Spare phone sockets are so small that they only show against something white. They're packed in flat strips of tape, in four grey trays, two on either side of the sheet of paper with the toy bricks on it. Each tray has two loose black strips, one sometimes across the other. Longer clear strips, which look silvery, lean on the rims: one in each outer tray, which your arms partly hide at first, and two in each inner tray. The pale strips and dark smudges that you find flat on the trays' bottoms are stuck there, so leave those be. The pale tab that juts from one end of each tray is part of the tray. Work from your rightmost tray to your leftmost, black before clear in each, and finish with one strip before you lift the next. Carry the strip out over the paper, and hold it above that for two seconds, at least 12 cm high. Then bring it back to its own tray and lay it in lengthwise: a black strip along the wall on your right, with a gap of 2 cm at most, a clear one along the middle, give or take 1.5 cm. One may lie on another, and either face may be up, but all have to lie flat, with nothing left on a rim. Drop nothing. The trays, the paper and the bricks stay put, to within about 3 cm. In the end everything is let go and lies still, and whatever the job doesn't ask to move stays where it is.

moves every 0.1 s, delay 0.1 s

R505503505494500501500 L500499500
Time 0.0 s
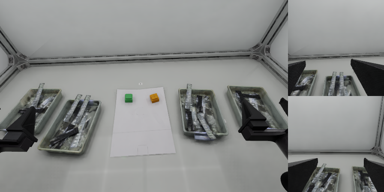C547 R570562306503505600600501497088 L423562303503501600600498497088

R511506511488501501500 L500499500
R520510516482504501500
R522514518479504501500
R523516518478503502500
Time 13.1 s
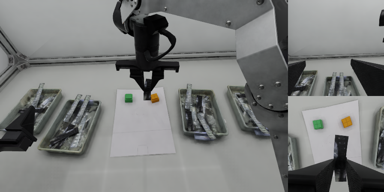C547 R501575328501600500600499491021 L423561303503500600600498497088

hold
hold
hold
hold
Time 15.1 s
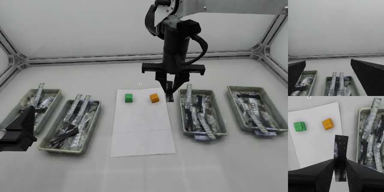C547 R520578329501600500600499490021 L423561303503500600600498497088

R539507501
R539507500
R539507500
R539506500500502500490
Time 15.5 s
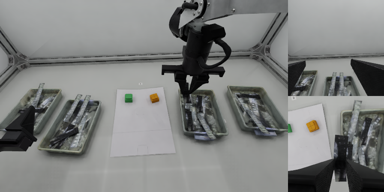C547 R534581329501600500600499491021 L423561303503500600600498497088

R539507500
R538507500
R538507500
R538507500
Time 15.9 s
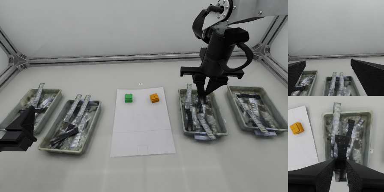C547 R547583329501600501599499490021 L423561303503500600600498497088

R539507500
R539508500500502500490
R539508500
R539508499
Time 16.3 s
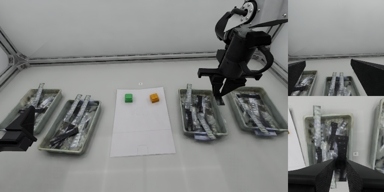C547 R561585330501600501599499490021 L423561303503500600600498497088

R538508499500502500490
R538508499
R538508499
R539509499499502500490
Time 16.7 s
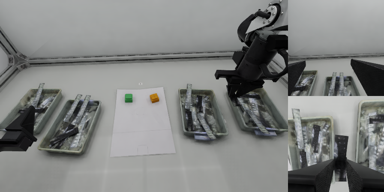C547 R575587331501600502599499489021 L423561303503500600600498497088

R539510499
R539510499
R538509501
R538509501500502500490
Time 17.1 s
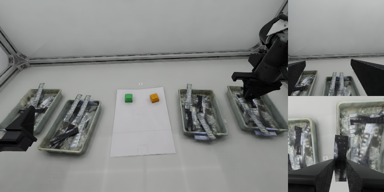C547 R588589330501600501599499489021 L423561303503500600600498497088

R539509501
R539509500
R539510500
R538512500499502500490
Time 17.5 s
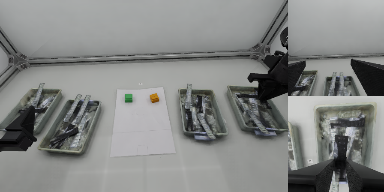C547 R602591331501600501599499488021 L423561303503500600600498497088

R530520500
R522525499
R514523498
R508521496
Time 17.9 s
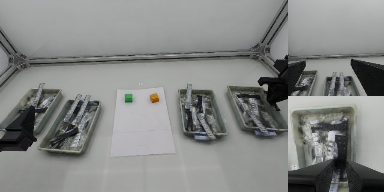C547 R612597332501600502599499486021 L423561303503500600600498497088

R505519497
R502518496
R502516497
R502514497
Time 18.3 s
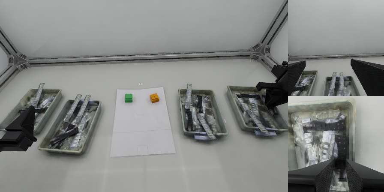C547 R613602332501600502599499486021 L423561303503500600600498497088

R502512497
R501512497
R501510497
R501508497
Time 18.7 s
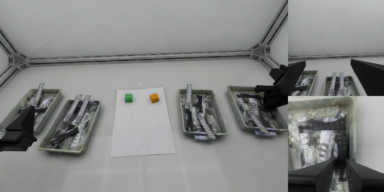C547 R613605332501600502599499486021 L423561303503500600600498497088

R500506497499500500514
R499505497499500500509
R499504497499500500505
R500503498
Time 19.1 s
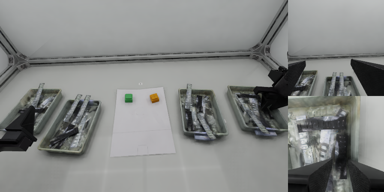C547 R613606332501600501599499486030 L423561303503500600600498497088

R501503498
R501503498
R501502498
R500502498
hold
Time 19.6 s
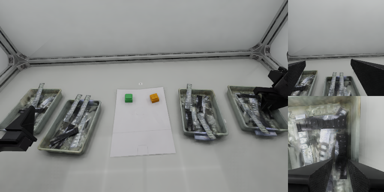C547 R613607331501600501599499486030 L423561303503500600600498497088

hold
R500491500
R500481500
R501477501500507500508
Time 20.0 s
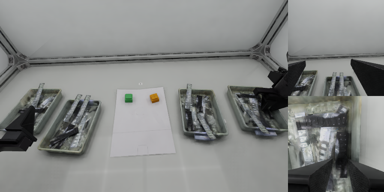C547 R613606330501600499599499486029 L423561303503500600600498497088

R502476504502514499508
R501481504502517499505
R500484504501518500500
R499486507501518500500
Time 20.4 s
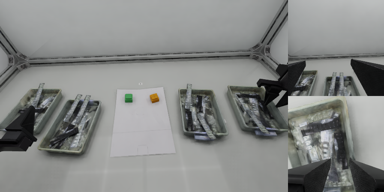C547 R613599331501600499594499467037 L423561303503500600600498497088

R498487509501518500500
R497491511501518500500
R496494512501518500500
R496498513500518500500
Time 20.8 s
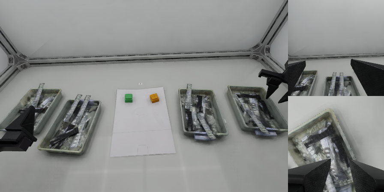C547 R613595333501600500582499442037 L423561303503500600600498497088

R495499513500518500500
R495500513500518500500
R495500512500518500500
R495501512500518500500
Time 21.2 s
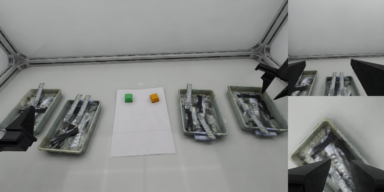C547 R612595338502600500563499422037 L423561303503500600600498497088

R495501512500518501500
R495501513500517501500
R496500513500518500500
R495500513500518500500
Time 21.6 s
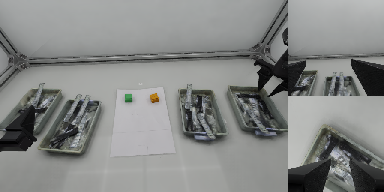C547 R610595342502600500539499408037 L423561303503500600600498497088

R495500513500517501500
R496501512500516501500
R496501510500514500500
R496501508500511500500
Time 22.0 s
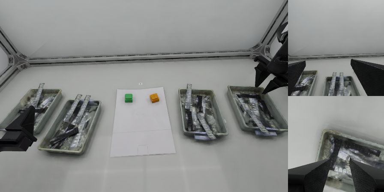C547 R609595346501600499515499401037 L423561303503500600600498497088

R496500508500511500500
R496500508500512500500
R496500509500512501500
R497500506500507501500
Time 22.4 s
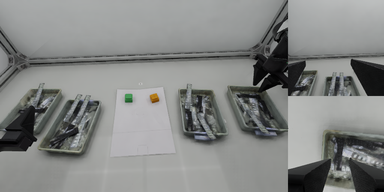C547 R608596348501600499497499400037 L423561303503500600600498497088

R499500503
hold
R499499501
R499499501
R498499501
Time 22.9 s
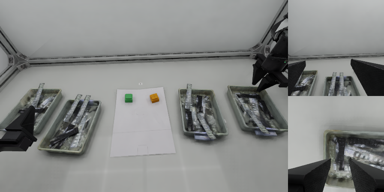C547 R608596349501600499494499400037 L423561303503500600600498497088

hold
hold
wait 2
R499510500
R498518500
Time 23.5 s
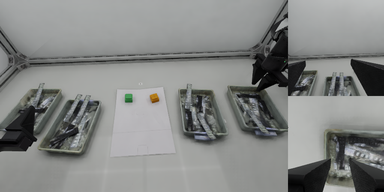C547 R608596350501600500494500400037 L423561303503500600600498497088

R497521499499501500500
R498519498
R499515499
R500513498
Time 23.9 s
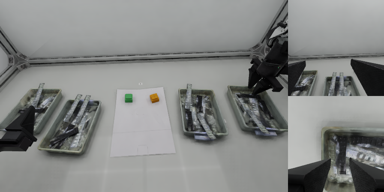C547 R607602350501600499493500400037 L423561303503500600600498497088

R500511498
R500510499
R500510499
R500509499
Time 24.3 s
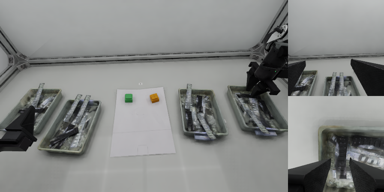C547 R607605350501600499493500400037 L423561303503500600600498497088

R499508498
R500506499
R500503499500500500475
R500502499500500500475
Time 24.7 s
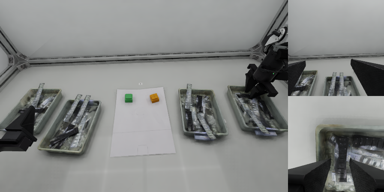C547 R607607350501600499493499400032 L423561303503500600600498497088

R500501499500500500486
R501501499500500500492
R500501499500500500492
R500501499500500500492
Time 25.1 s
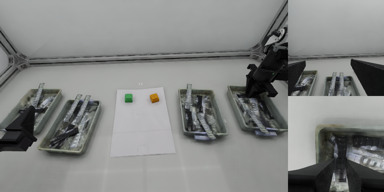C547 R607608350501600499493499400021 L423561303503500600600498497088

hold
hold
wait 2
R500490499
R500480499
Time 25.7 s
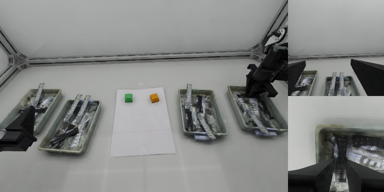C547 R607608349501600499493499400021 L423561303503500600600498497088

R492467499500495499490
R485457502502490499490
R473465501503486499490
R467476500503485499490
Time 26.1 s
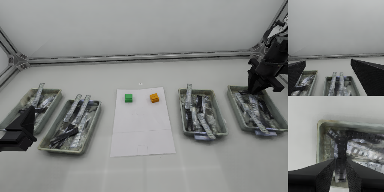C547 R603598348500600497500497400021 L423561303503500600600498497088

R463486496502485499490
R463488494501485500490
R464488494501485500490
R464487495502486500490
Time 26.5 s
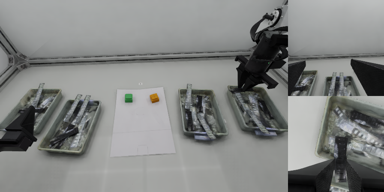C547 R590594345501600497519497402021 L423561303503500600600498497088

R463488495502485500490
R462488496502485500490
R462488496502485500490
R462488495501485500490
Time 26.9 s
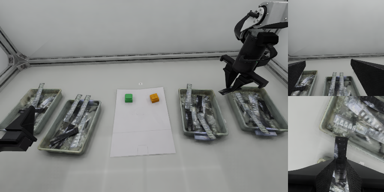C547 R577591343501600498537498407021 L423561303503500600600498497088

R463488495501485500490
R463488494501485500490
R462489494501485500490
R462489494501485500490
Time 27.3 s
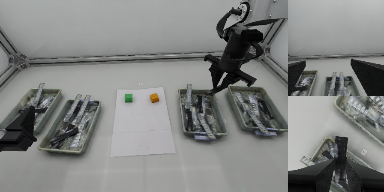C547 R563588341501600498554498416021 L423561303503500600600498497088

R462489494501484500490
R463489494502484500490
R463488494502485500490
R462487495502485500490
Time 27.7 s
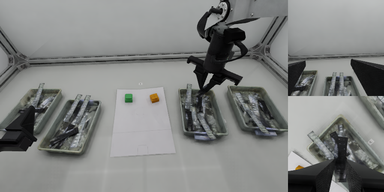C547 R550586337502600498569498428021 L423561303503500600600498497088

R462487495502485500490
R462488496502485500490
R463489495501485500490
R462490495501485500490
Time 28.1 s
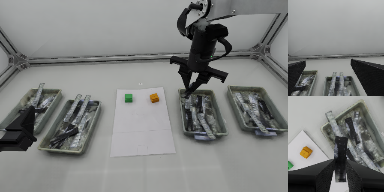C547 R536582335502600499582498442021 L423561303503500600600498497088

R462491495501485500490
R462491495501484500490
R462491495501484500490
R462491495501485500490
